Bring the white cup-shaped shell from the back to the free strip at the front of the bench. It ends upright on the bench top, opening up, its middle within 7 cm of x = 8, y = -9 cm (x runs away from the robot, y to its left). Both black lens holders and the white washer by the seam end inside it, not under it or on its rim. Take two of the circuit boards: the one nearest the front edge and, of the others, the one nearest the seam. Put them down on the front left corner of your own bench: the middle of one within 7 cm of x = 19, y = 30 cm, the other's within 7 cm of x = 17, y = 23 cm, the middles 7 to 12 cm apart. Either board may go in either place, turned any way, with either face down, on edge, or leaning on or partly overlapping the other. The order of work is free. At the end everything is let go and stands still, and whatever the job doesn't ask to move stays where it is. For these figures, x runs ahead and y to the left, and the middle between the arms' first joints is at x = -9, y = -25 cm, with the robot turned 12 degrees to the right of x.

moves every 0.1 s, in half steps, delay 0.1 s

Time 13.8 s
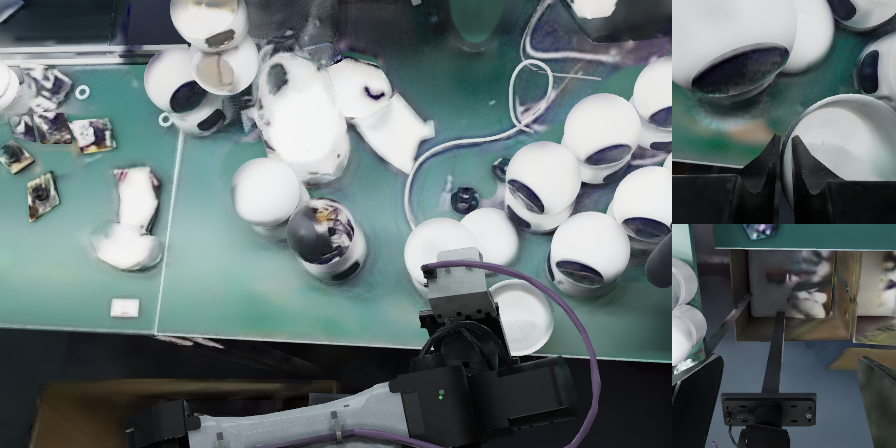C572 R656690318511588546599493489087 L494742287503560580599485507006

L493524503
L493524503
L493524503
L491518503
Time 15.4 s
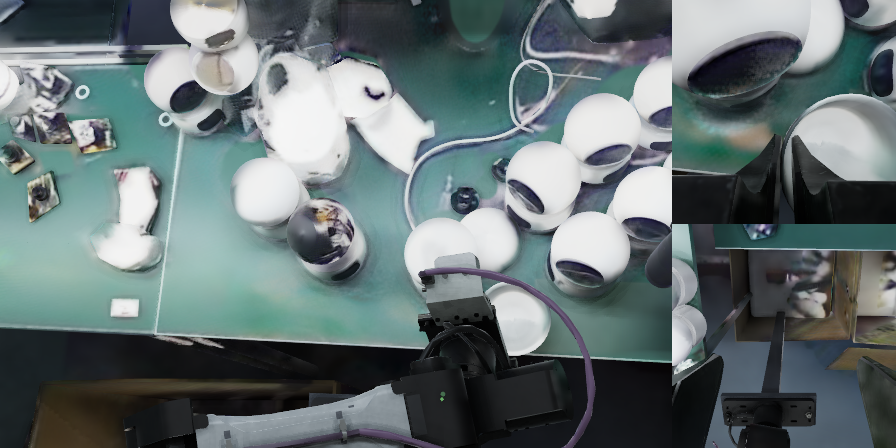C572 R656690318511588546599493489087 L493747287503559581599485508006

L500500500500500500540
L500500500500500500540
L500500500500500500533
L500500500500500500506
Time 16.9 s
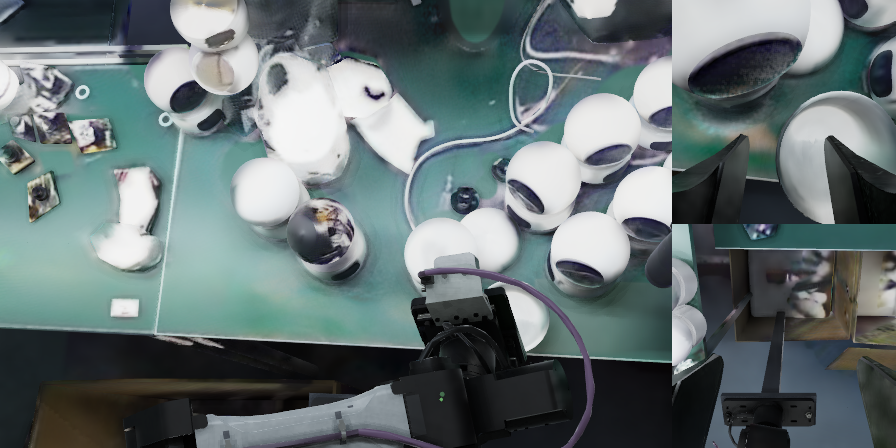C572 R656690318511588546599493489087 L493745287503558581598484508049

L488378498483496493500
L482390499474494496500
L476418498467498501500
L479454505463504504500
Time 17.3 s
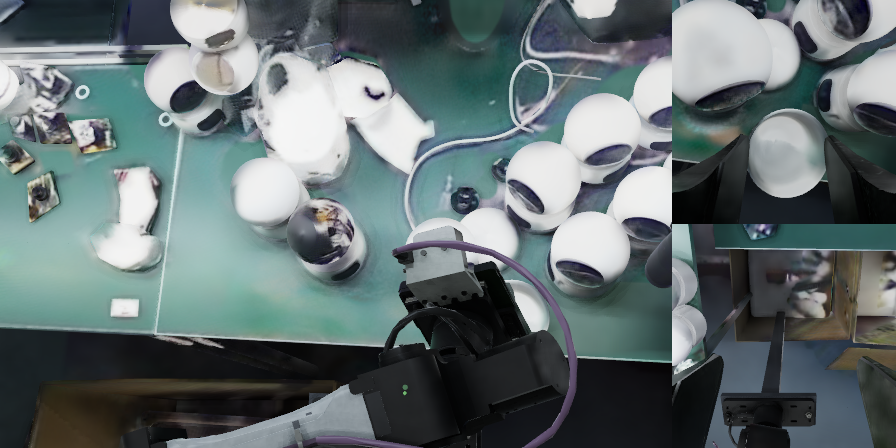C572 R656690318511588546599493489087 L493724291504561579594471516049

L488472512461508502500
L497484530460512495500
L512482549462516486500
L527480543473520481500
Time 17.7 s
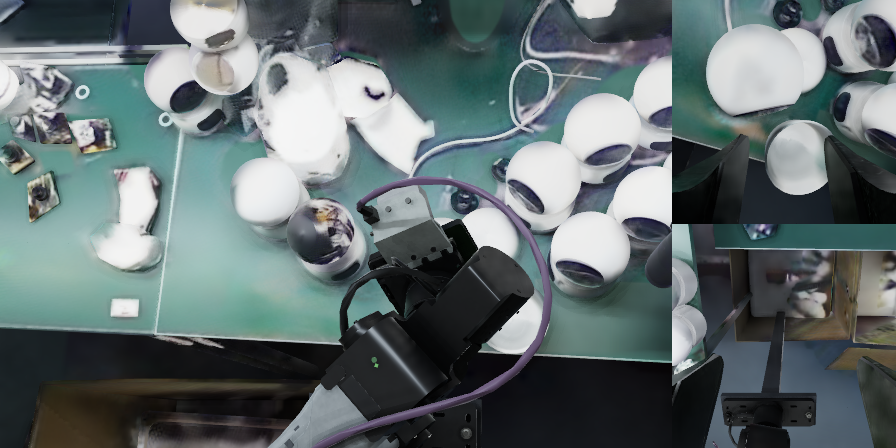C572 R656690318511588546599493489087 L486722295495573568593477530049

L540476555480524476500
L541476568482524473500
L532474588483514471500
L531484596481512468500
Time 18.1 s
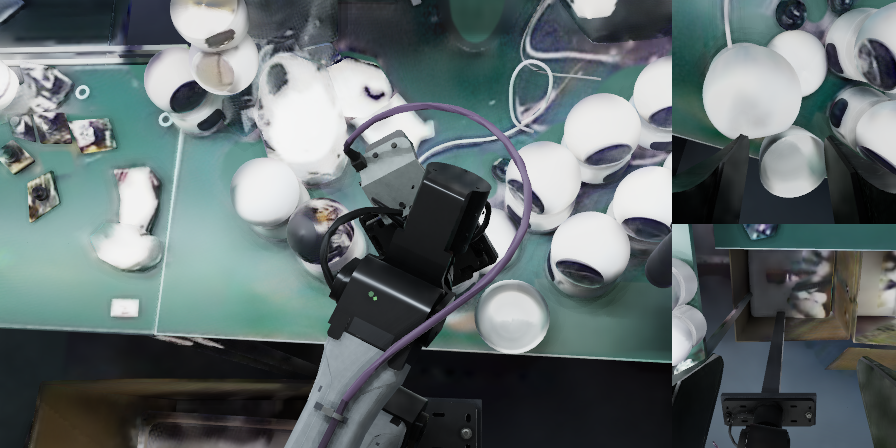C572 R656690318511588546599493489087 L485723306499584554590478537049

L531490596481512466500
L530486576489512470500
L530496566486510475500
L527510555481510479500
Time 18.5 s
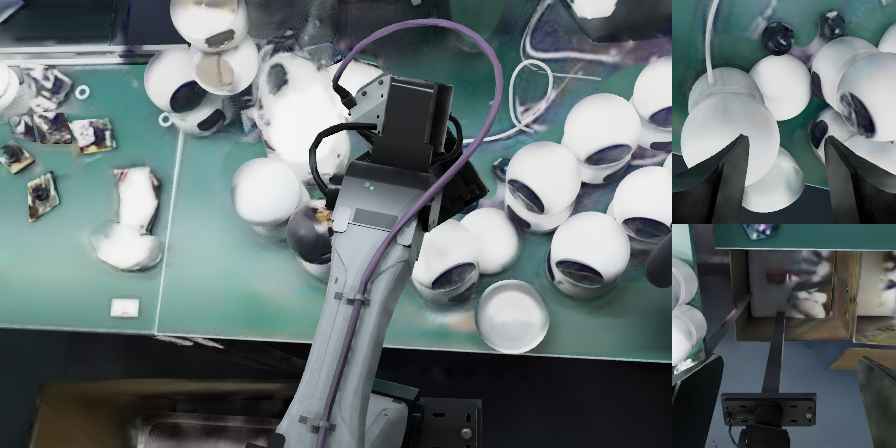C572 R656690318511588546599493489087 L486726316504590542588476541049

L522536550472508485500
L516558537465508490500
L516544523473508490500
L514542514475506490500
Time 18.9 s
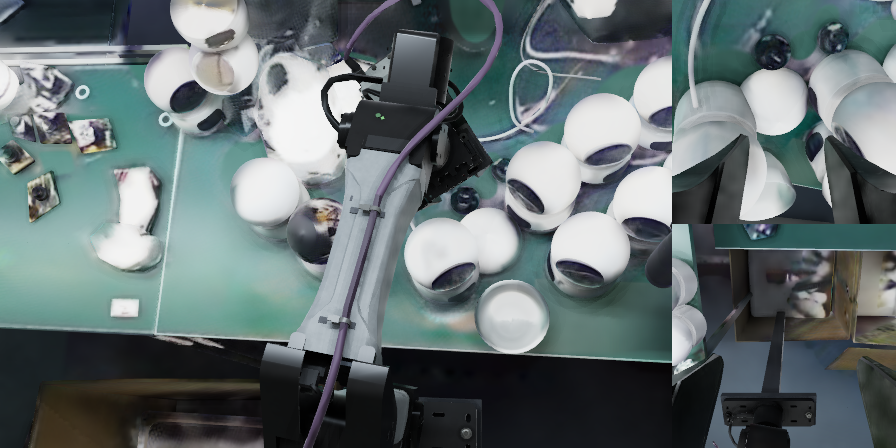C572 R656690318511588546599493489087 L487735323505596527588483544049

L513536510477504490500
L513540510477504490500
L513538510479504490500
L513528510484504489500
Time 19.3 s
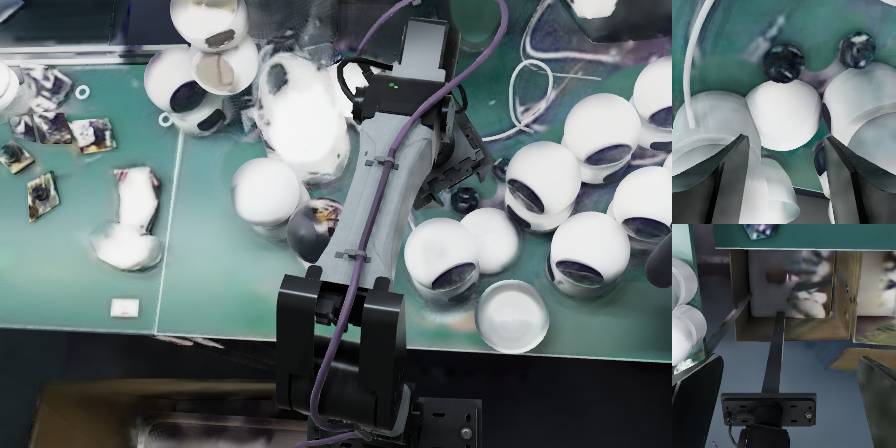C572 R656690318511588546599493489087 L487745323503599513588491546049

L512520512487504490500
L512514514490502488500
L512512514490502488500
L512510512490502488500
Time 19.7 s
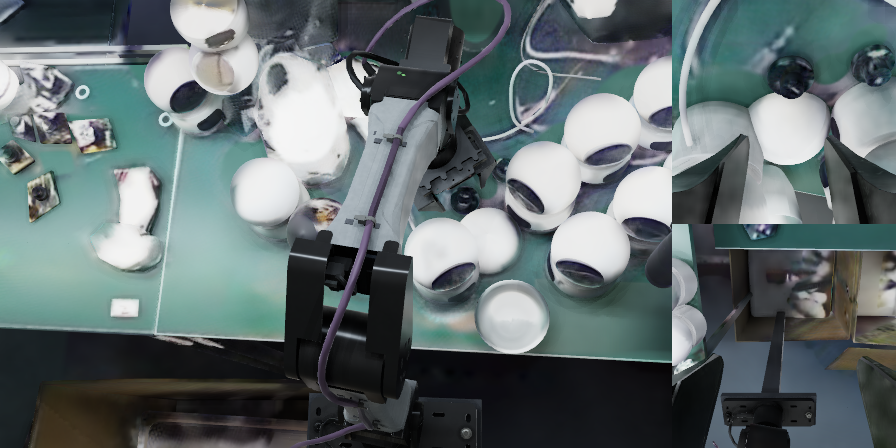C572 R656690318511588546599493489087 L487749324502600508589494546049

L512510512490502488500
L513510510490502488500
L513508510492502489500
L511502508494502487500
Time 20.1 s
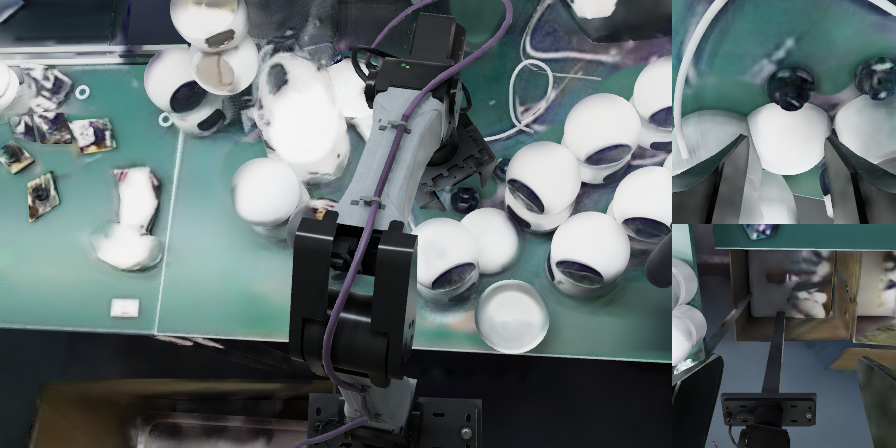C572 R656690318511588546599493489087 L488752324501600504589497546049

L511498508494502487500
L511496508496502487500
L511496508496502487500
L511494508496502487500
L511494508496502487500
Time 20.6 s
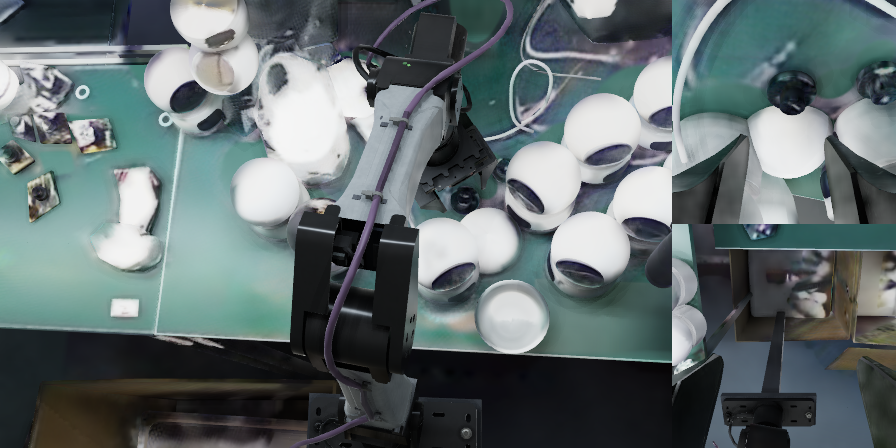C572 R656690318511588546599493489087 L488752324502600504589497546049

L511496506496502489500
L509498497495502491500
L505498493495500495500
L501498492
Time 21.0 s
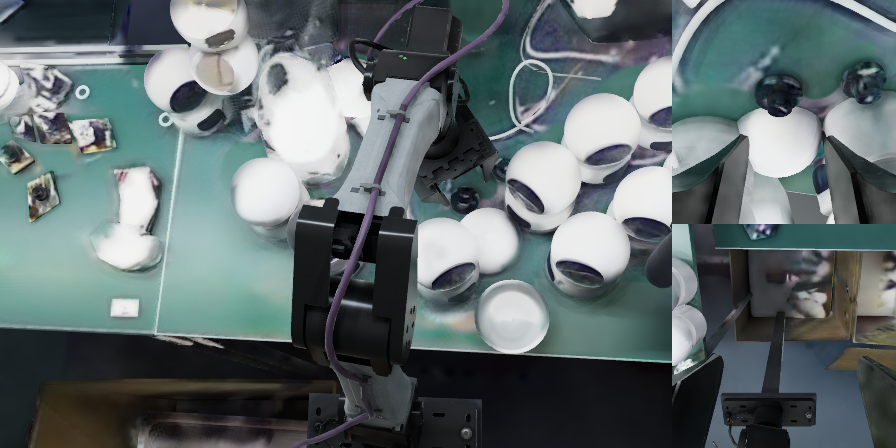C572 R656690318511588546599493489087 L489752326507600503589492546049

L499498494
L499500494
L497500493
L497500493
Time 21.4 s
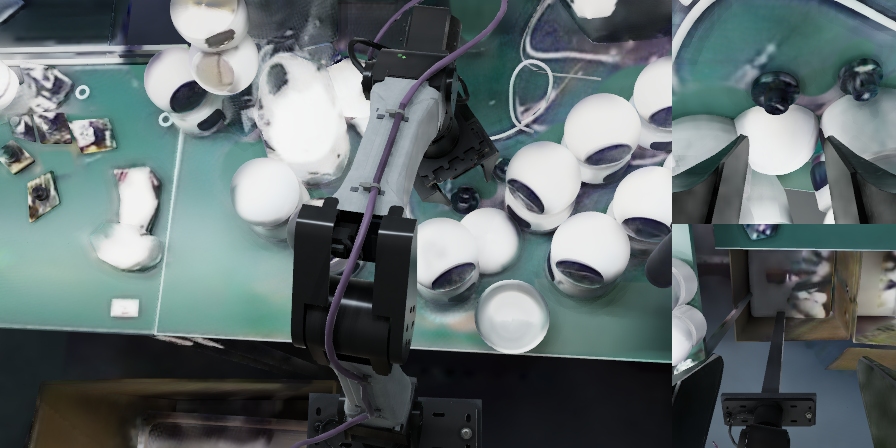C572 R656690318511588546599493489087 L489752326508600503589492546049

L499500496
hold
hold
hold
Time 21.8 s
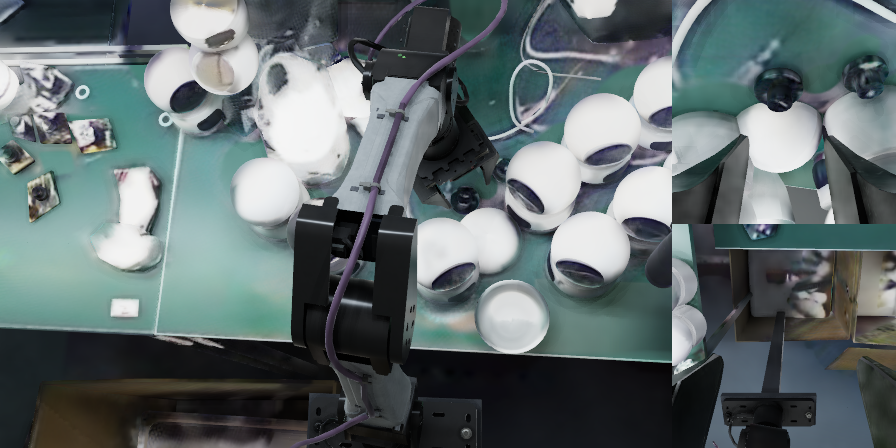C572 R656690318511588546599493489087 L489752325507600501589493546049

hold
L498518502496500501500
L498532502489500502500
L496542501487498504500
L496528501491498503500
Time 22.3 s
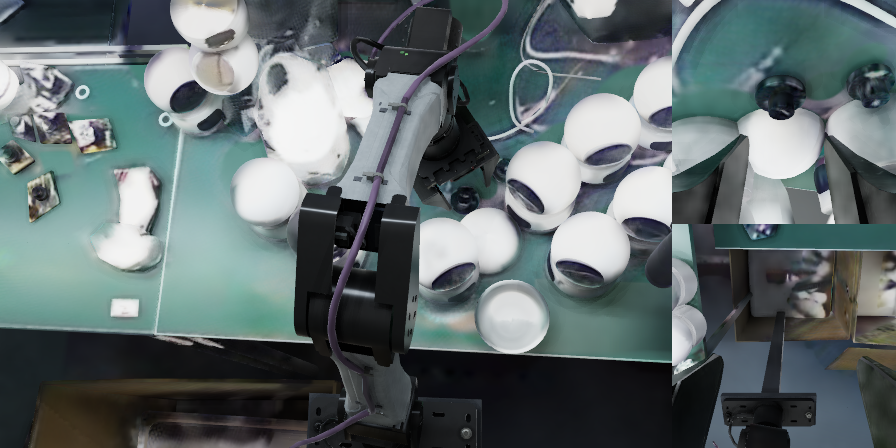C572 R656690318511588546599493489087 L489756325506600496589496546049

L497520504494498501500
L497516508496500501500
L497520506
L496520499494500501500
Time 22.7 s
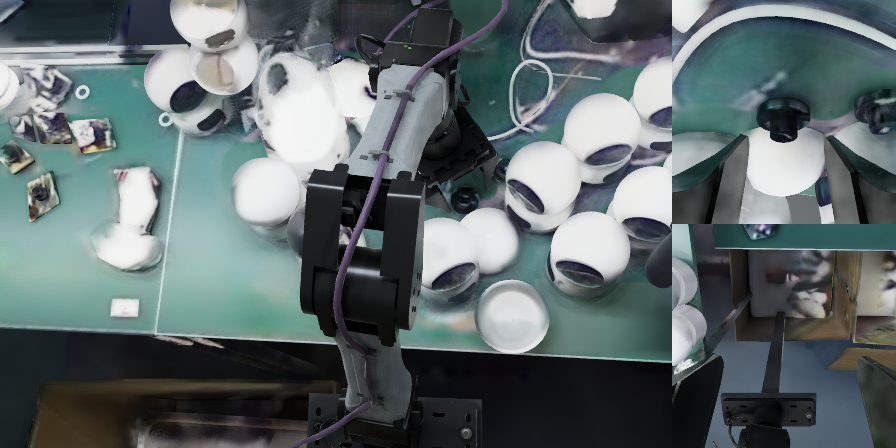C572 R656690318511588546599493489087 L489759326506600492588499547049

L496520499494500501500
L498520502494498501500
L498518502
L498512502
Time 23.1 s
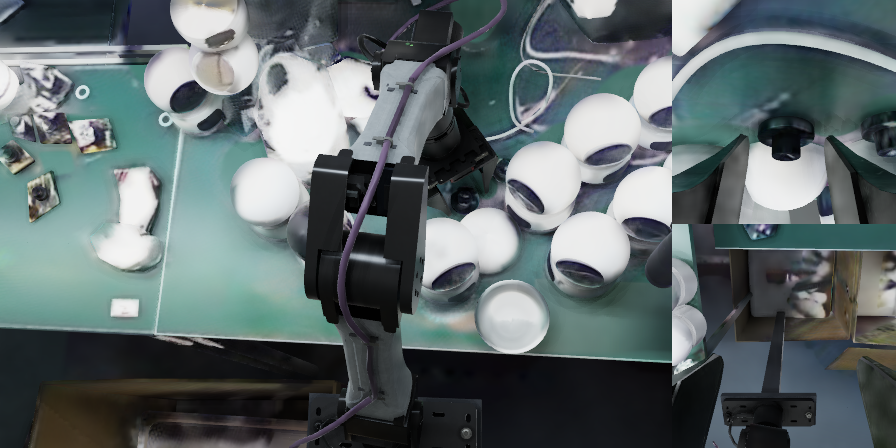C572 R656690318511588546599493489087 L488762325505599488588501547049

L498506502
L500504502
hold
hold
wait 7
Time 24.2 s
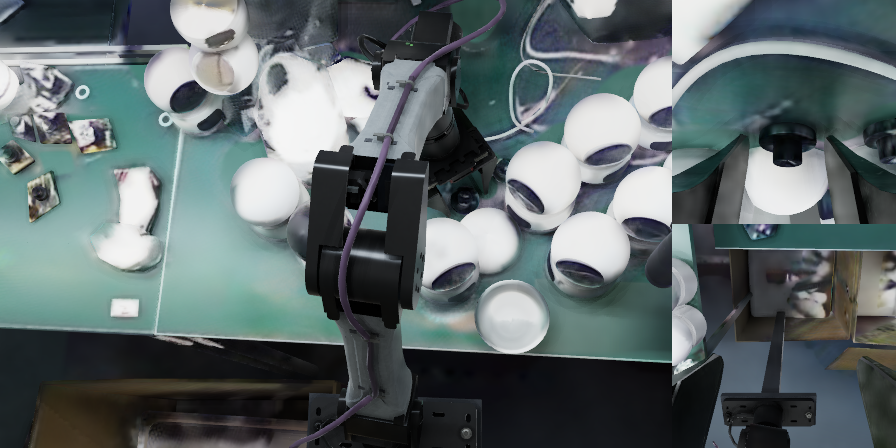C572 R656690318511588546599493489087 L488762325505599488588501547049

hold
hold
hold
hold
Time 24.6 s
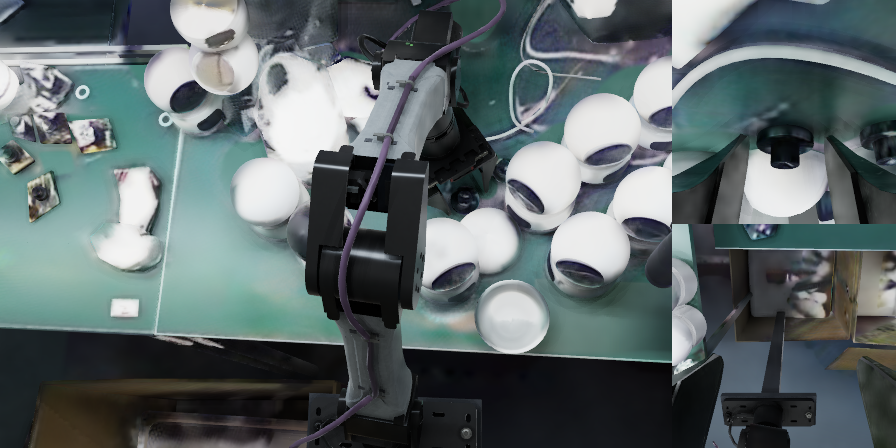C572 R656690318511588546599493489087 L488763326505599489588501547049

L499502496
L499502496498500502460
L499502496498500502460
L499500496498500502467
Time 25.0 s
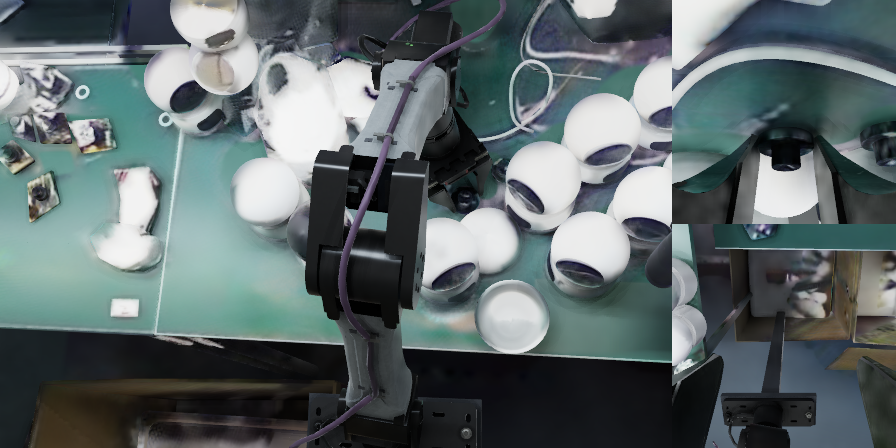C572 R656690318511588546599493489087 L488763326505599489588501547034

L498500498498500502467
L498500498498500502467
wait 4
L499468496510500500490
L501436496521500497490
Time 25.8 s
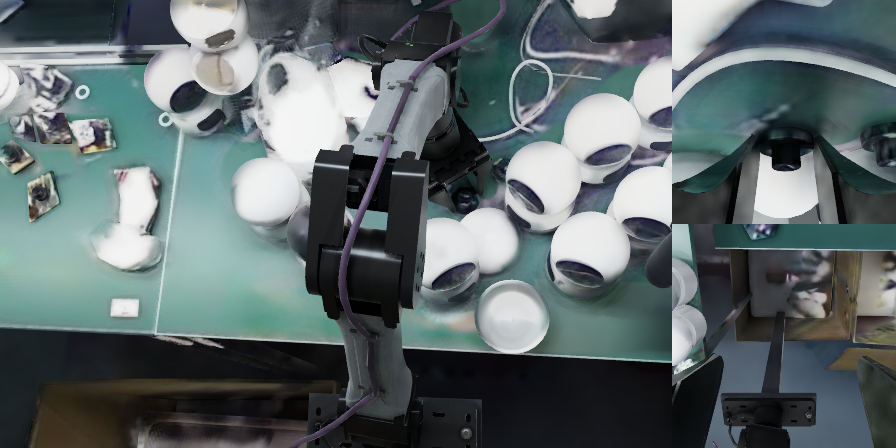C572 R656690318511588546599493489087 L488763326505599489588501547034

L501390496534496493490
L501350504546490489490
L501330504549484486490
L499332496543478485490
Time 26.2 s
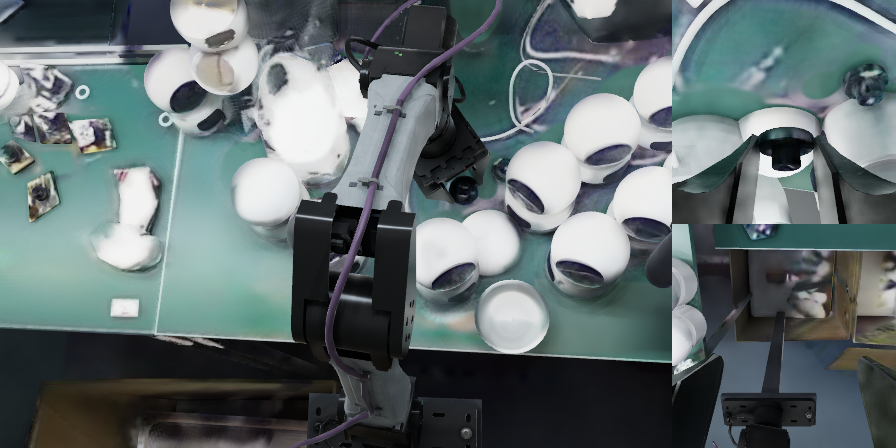C572 R656690318511588546599493489087 L488749326508600505587491548034

L503360480537478484490
L512376474535478484490
L521398457539480482490
L527422438537480482490
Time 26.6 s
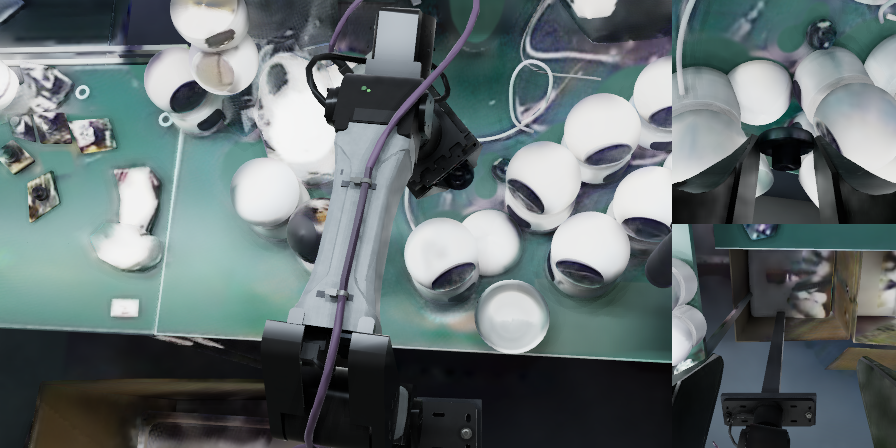C572 R656690318511588546599493489087 L487727323511595528579474555034

L531456422535482482490
L537474425537484484490
L536484431539482484490
L525478472535484487490
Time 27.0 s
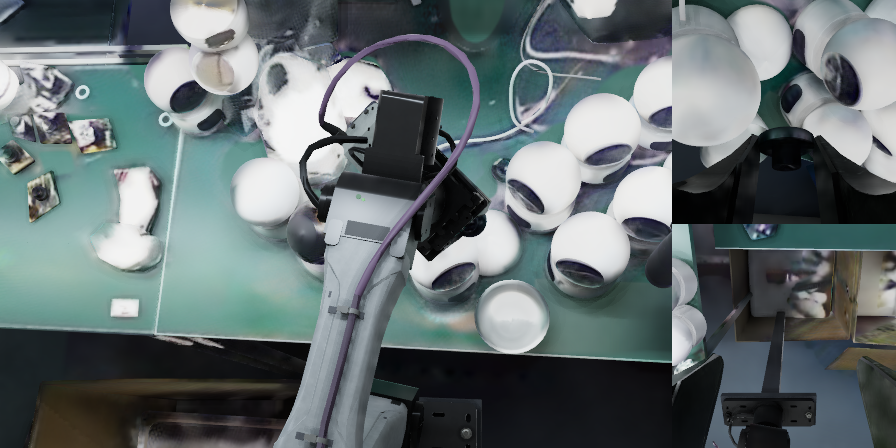C572 R656690318511588546599493489087 L491726305515592537574465557034

L523478482536482488490
L524486478538480488490
L530494452541482486490
L521482473539482486490
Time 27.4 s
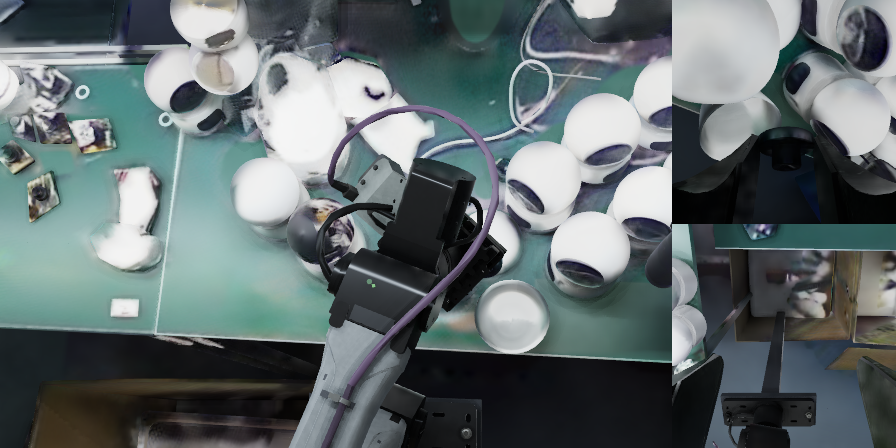C572 R656690318511588546599493489087 L495728294516588546571458556034

L517488485539474484490
L514504486539470486490
L514506490535476487490
L505496507525476496490
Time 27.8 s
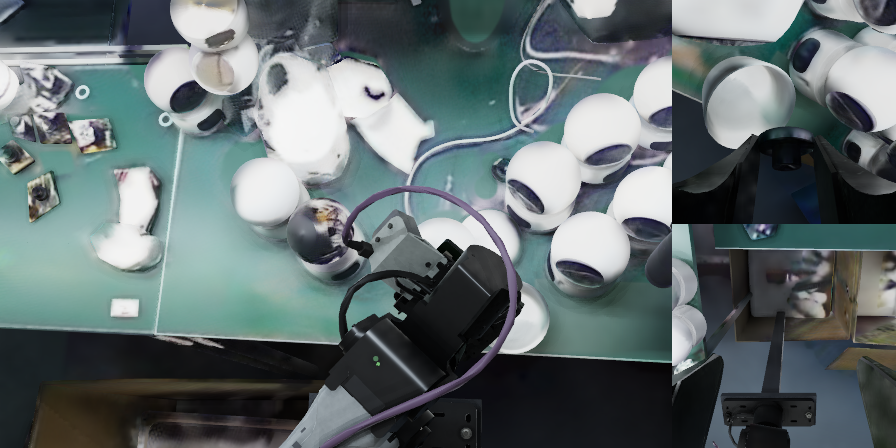C572 R656690318511588546599493489087 L498731286517582555570451552034

L497494520513472508490
L498510512503482521490
L505510507501488520490
L506496511504490513490
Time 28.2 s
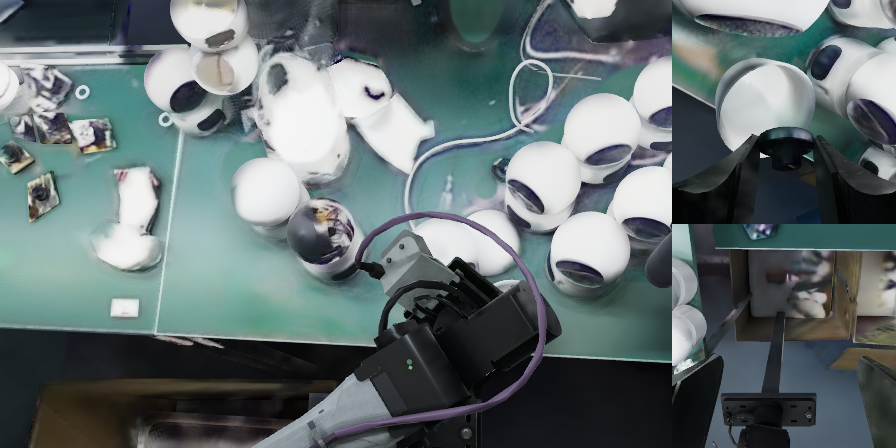C572 R656690318511588546599493489087 L498736285504583555571459557034

L508484513509494506490
L508482515510496502490
L510484516510498502490
L510486514508498501490
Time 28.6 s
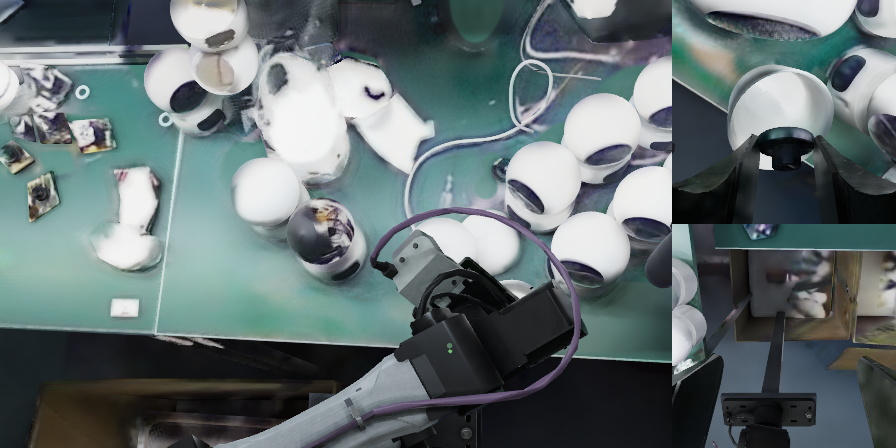C572 R656690318511588546599493489087 L498740285494585552573468560034

L512488514508500503490
L512486514508500503490
L514482514510500500490
L514476514511500496490
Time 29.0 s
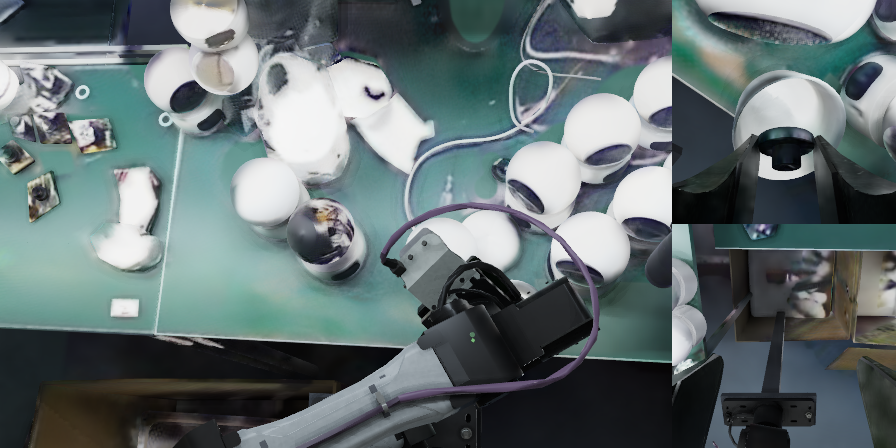C572 R656690318511588546599493489087 L498742285488586549575476562034

L512474514513502492490
L512470514514502490490
L512470514514502490490
L512470514514502490490
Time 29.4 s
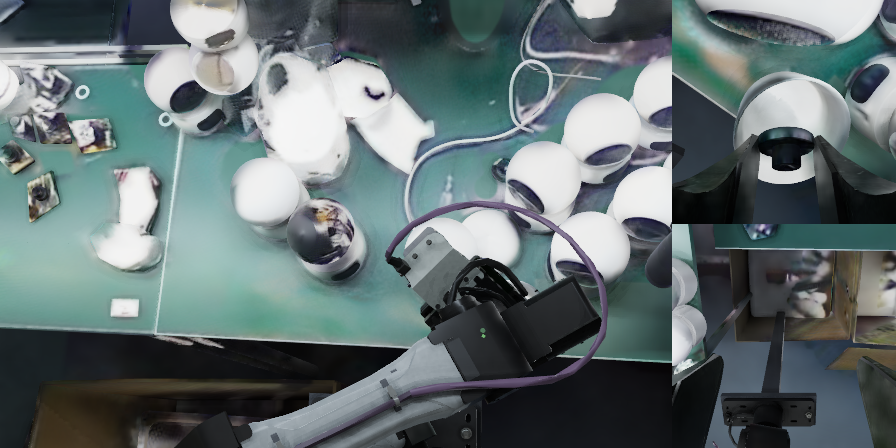C572 R656690318511588546599493489087 L498743285487586549575477562034

L510474514511500492490
L507482509509500495490
L503492505
L502498502
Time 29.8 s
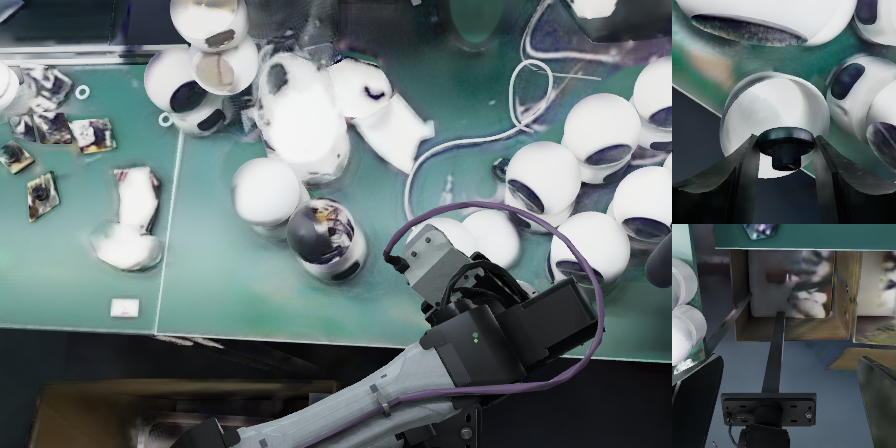C572 R656690318511588546599493489087 L499739286490584553575471560034

hold
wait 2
L502514500494500509490
L502528502489498518490
L502540502486498526490
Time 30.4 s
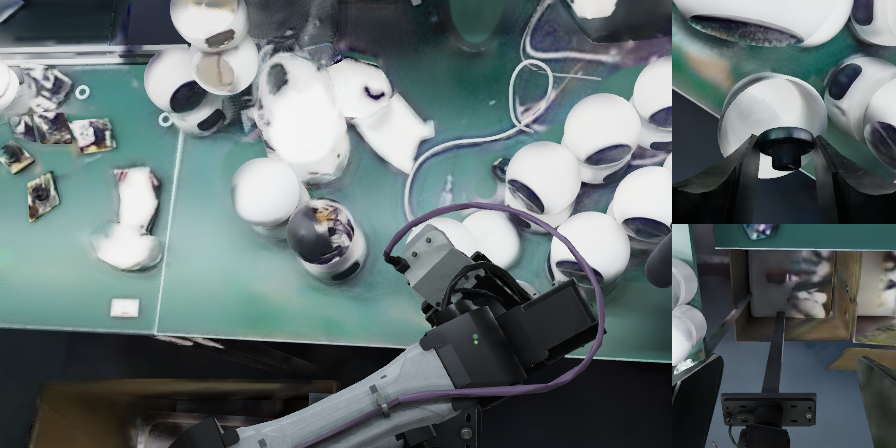C572 R656690318511588546599493489087 L499740286489584554575471560034

L500546502483498530490
L500538502486498524490
L504526503489498516490
L504522503491500515490
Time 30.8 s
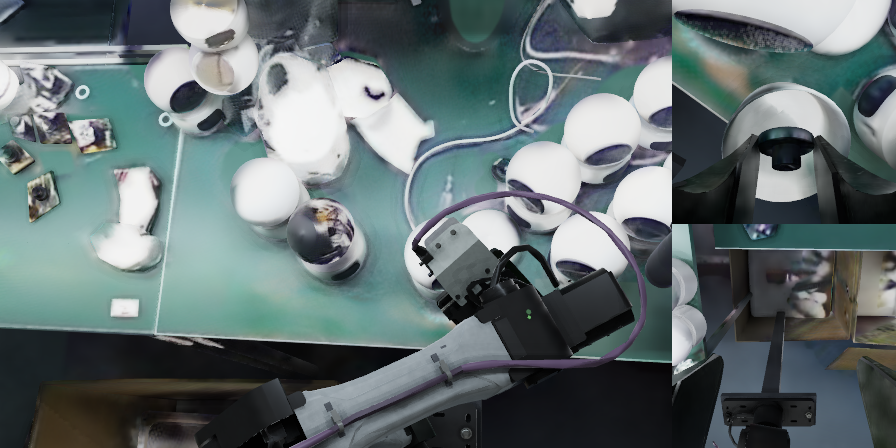C572 R656690318511588546599493489087 L500746287475585546578490562034

L502524502491498515490
L500524502491498515490
L498524502491498515490
L498524502491498515490
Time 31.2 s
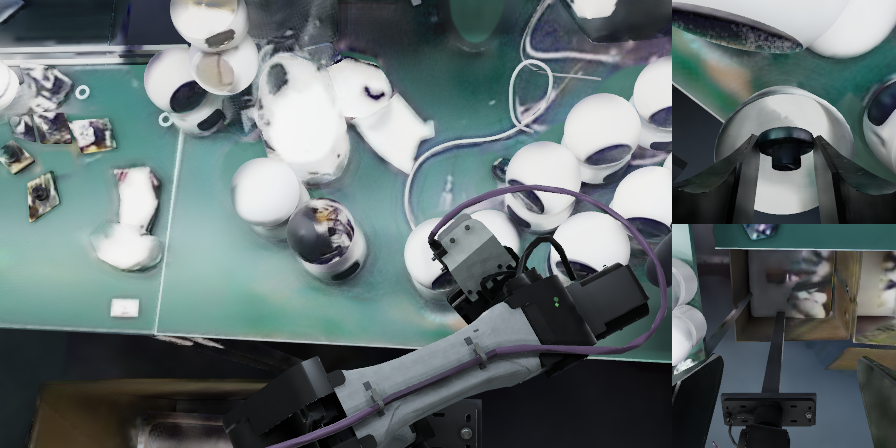C572 R656690318511588546599493489087 L500749287469585544578497562034

L498518502492498511490
L498512502495498507490
L496508499
L494508499
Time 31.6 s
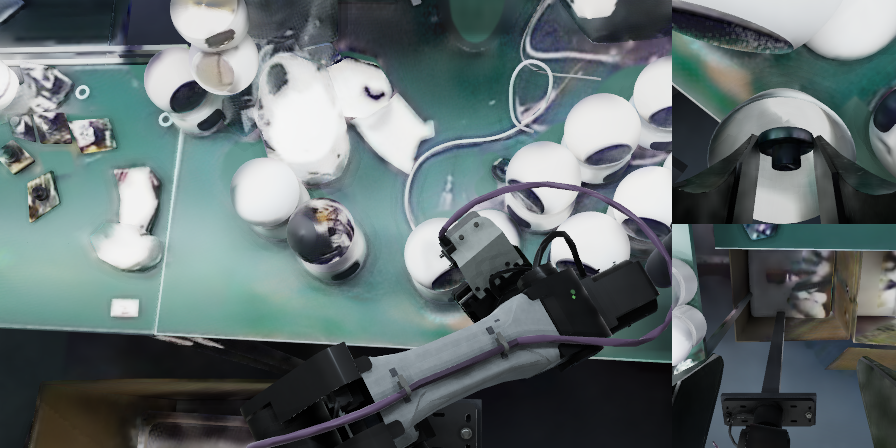C572 R656690318511588546599493489087 L501750287466584542578501562034

L494508499
L494508499
L494508499
L496506499
L498504498
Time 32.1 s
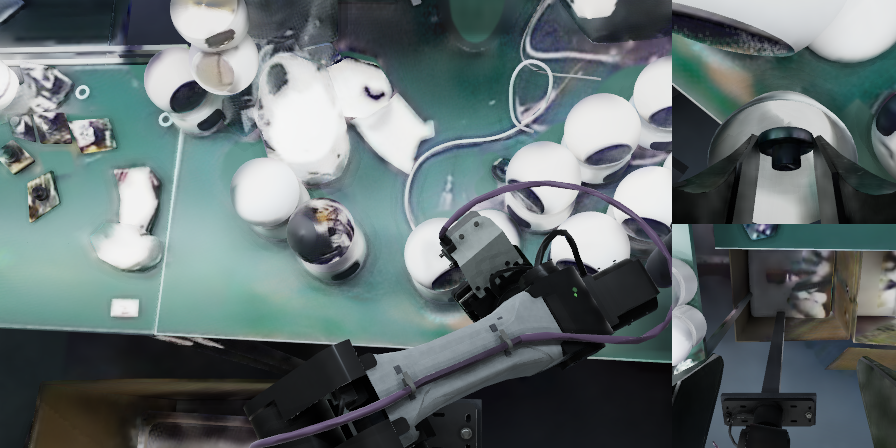C572 R656690318511588546599493489087 L500751287464584541578503563034

hold
hold
hold
L498502498498500500514
L500502498498500500508
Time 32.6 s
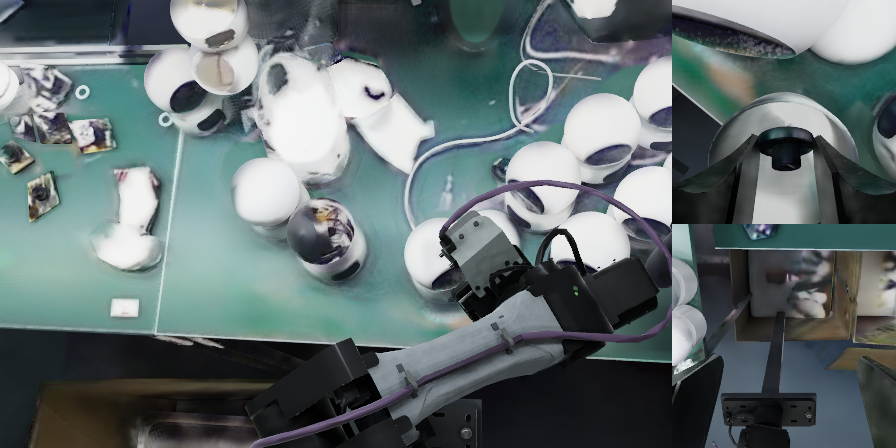C572 R656690318511588546599493489087 L500751287464584541578503563035

L500502498498500500507
hold
hold
hold
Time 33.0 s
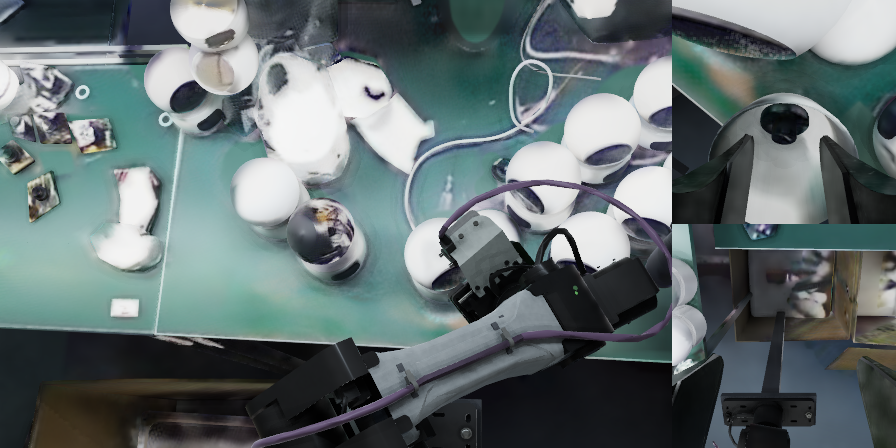C572 R656690318511588546599493489087 L500751287464584541578503563043

hold
hold
hold
hold
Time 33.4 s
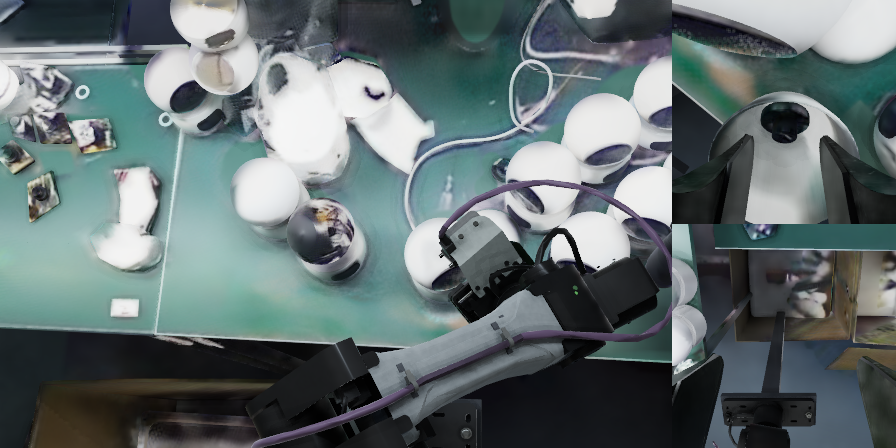C572 R656690318511588546599493489087 L500751287464584540578503563043

hold
L498486500506500489500
L498472500511500480500
L496456499517500468500
L492448497520500463500
L490450496515500468500
L490454496512500476500
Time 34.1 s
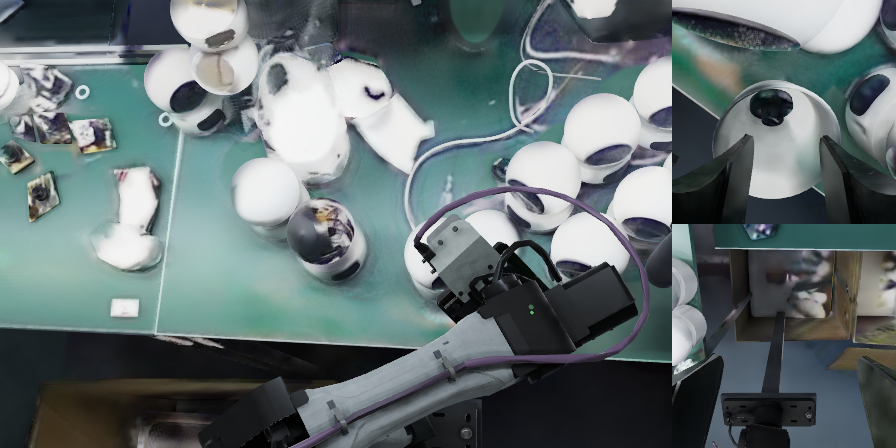C572 R656690318511588546599493489087 L501742287482585549576480562043

L490442496503502482500
L491424494496502487500
L494412509494504487500
L494414521494506487500
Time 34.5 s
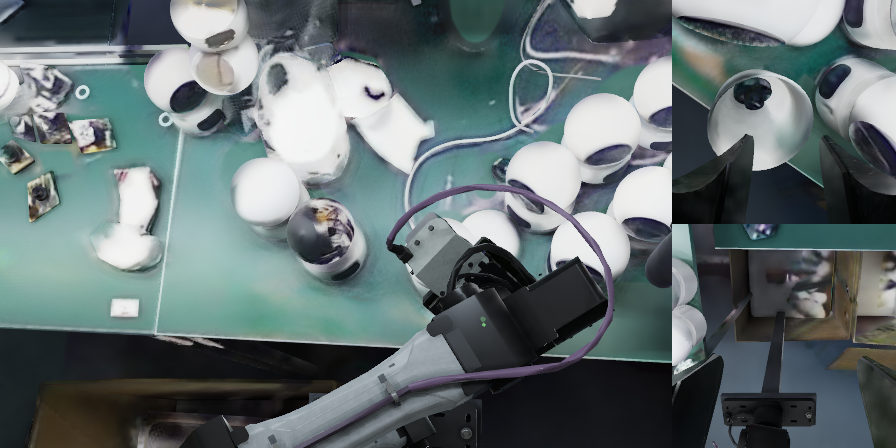C572 R656690318511588546599493489087 L501732289490586550571471564043

L489442541492508489500
L491460553490512488500
L500470559490516486500
L515476567495520483500
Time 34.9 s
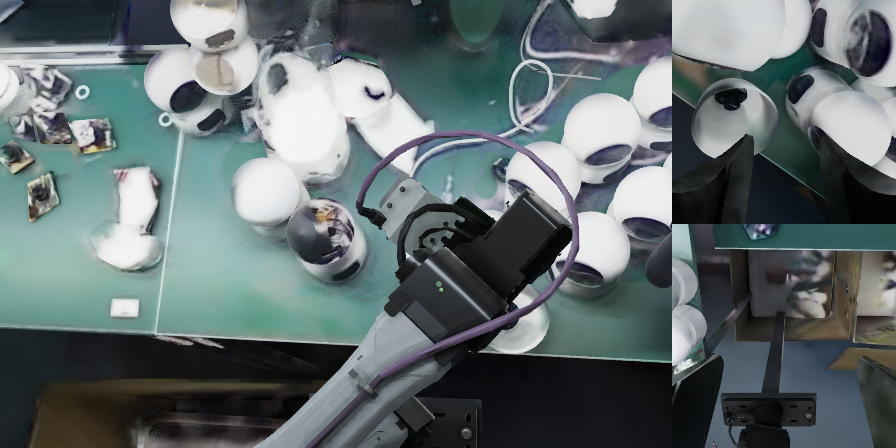C572 R656690318511588546599493489087 L497725297492589546567471568043

L527476582500520478500
L529476592502520476500
L530472576508518479500
L531472580510518477500
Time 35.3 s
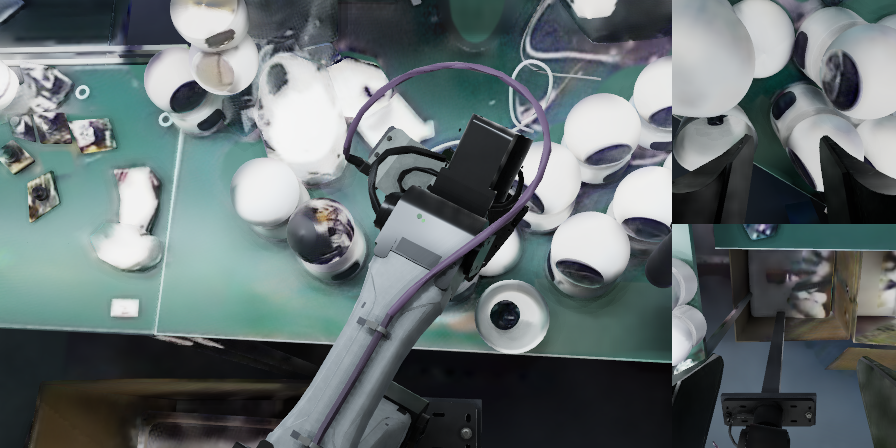C572 R656690318511588546599493489087 L496726309498592538566472570043

L529474584508516477500
L524474601508512477500
L523474579509512481500
L525486571510512479500
